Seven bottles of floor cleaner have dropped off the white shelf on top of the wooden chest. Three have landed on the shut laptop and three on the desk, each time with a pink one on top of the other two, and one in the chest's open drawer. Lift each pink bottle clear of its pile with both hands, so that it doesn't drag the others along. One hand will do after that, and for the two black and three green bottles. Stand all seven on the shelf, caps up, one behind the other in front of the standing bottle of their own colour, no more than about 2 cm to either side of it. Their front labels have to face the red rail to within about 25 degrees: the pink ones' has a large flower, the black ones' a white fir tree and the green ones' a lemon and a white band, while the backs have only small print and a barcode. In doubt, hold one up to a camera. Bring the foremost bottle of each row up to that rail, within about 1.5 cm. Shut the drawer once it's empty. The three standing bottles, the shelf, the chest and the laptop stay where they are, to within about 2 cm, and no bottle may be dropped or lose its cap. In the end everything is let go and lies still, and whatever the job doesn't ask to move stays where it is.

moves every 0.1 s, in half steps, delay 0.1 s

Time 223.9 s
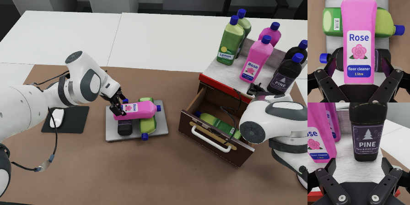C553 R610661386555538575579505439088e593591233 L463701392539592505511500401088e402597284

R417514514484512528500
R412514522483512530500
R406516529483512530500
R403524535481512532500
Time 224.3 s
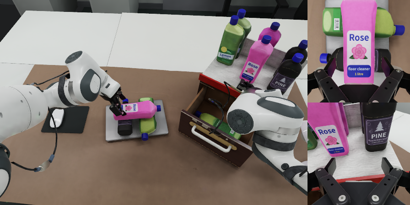C553 R598658386553547570574514435088e593591233 L463701392539592505511501401088e402597284

R399532539479512532500
R421538537480508524500
R419542537480506524500
R413544536478508526500
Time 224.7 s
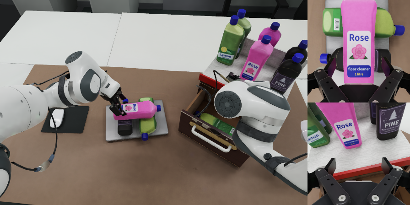C553 R586657389549556566569521431088e593591238 L463701392539592505511500401088e402597284

R403542535479508530500
R417538532480506522500
R412540530480506522500
R408544528478508524500
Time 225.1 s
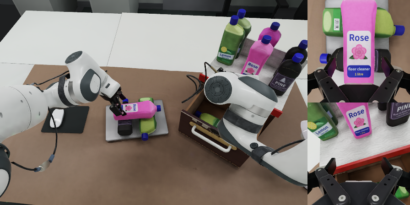C553 R575657391544564563563527427088e592591244 L463701392539592505511500401088e402597284

R396546527476508528500
R414544526478506524500
R412546526478506524500
R408550524478506526500
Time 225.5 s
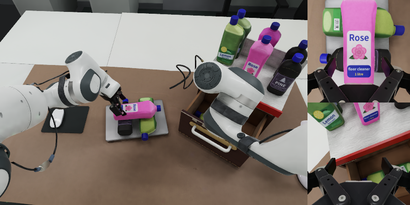C553 R563657393538572558557531424088e591592249 L463701392539592505511500401088e402597284

R396552524476508528500
R411550520478506522500
R407552520478506524500
R401554519478508526500
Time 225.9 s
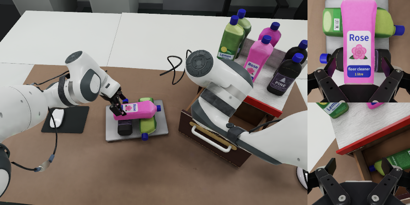C553 R552658394532578554552533421088e589592255 L463701392539592505511500401088e402597284

R391556518476510528500
R409554516478508524500
R405558517478508524500
R401562515476508526500
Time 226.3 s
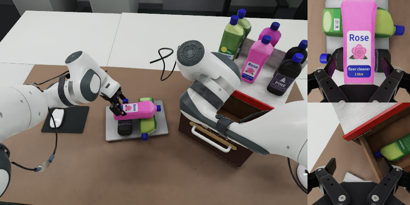C553 R540659395524584549546535418088e587594262 L463701392539592505511500401088e402597284

R391564514474508528500
R409560512476506522500
R405562513476506522500
R401564511474508524500
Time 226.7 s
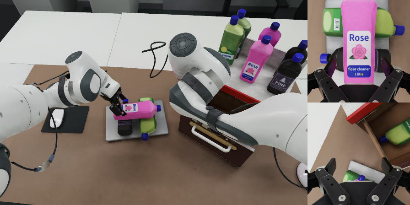C553 R529661396516589543539534415088e585596268 L463701392539592505511500401088e402597284

R388568508474508528500
R406564508476506522500
R406568506476506522500
R402570505474506524500
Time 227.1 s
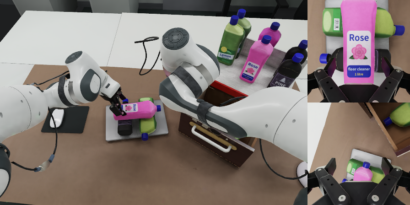C553 R517664396508592538533533412088e583599274 L463701392539592505511500401088e402597284

R390574502470508529500
R410568502474506522500
R408572502474506522500
R402578501472506525500
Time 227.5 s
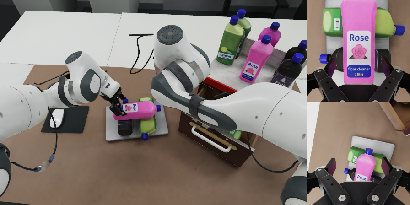C553 R506668396499595532527531409088e580603280 L463701392539592505511500401088e402597284

R391582498468506527500
R409576498472504523500
R409580498472506523500
R405586495468506525500
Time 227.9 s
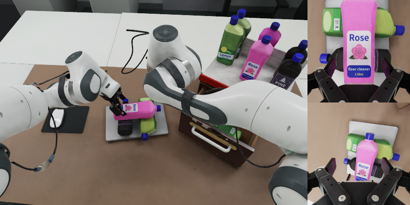C553 R495673396489596524521526406088e577607286 L463701392539592505511500401088e402597284

R397590491466506527500
R417580493472504521500
R417588495470506523500
R419592491466506525500
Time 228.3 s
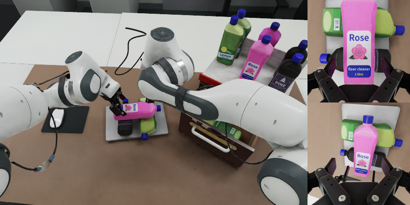C553 R485679394480597515516519403088e575612292 L463701392539592505511500401088e402597284

R419592491466506525500
R431596494468506523500
R444596497472504519500
R456590498475504516500
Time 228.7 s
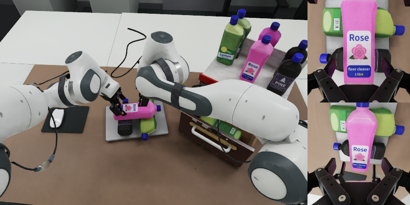C553 R478686393471596505512509401088e573617296 L463701392539592505511500401088e402597284

R462580497479502516500
R468572499483502514500
R472566501487500511500
R476564500489500509500
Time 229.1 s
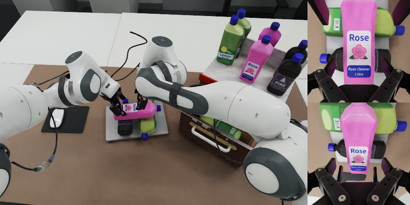C553 R476691393469595501511505401088e573620299 L463701392539592505511500401088e402597284

R476564498489500509500
R476566498491500509500
R478568498491498509500
R480566496491498507500
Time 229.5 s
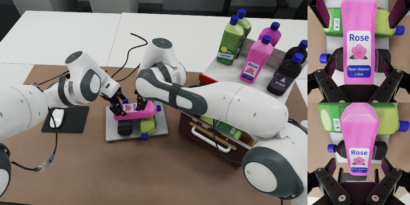C553 R476693394468595502510505401088e572621300 L463701392539592505511500401088e402597284

R481562494491498507500
R481556492491498507500
R481552492491498507500
R481552492491498507500
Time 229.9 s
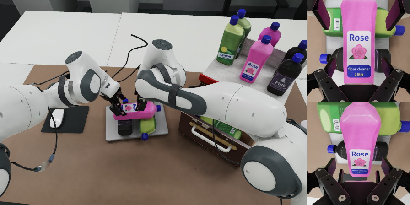C553 R475695394468595501510505401088e572622300 L463701392539592505511500401088e402597284

R481552492491498507500
R484548495492498505500
R488534497494498505500
R492516499
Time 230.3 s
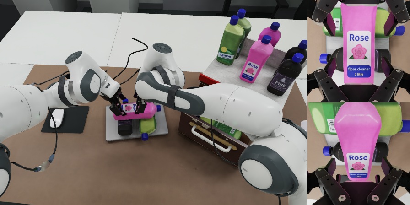C553 R474701393466594497510501401088e572623302 L463701392539592505511500401088e402597284

R496498498
R498488500
R500486500
R502490500
